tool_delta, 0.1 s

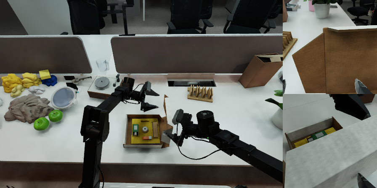R 127 636 343, -75 50 43, 50 0 87, 80. L 75 635 505, 97 21 -12, -12 0 -99, 79. Camera 819, -1 75 66, 100 2 0

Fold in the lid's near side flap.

R500500500500500500499 L500500502500500500502
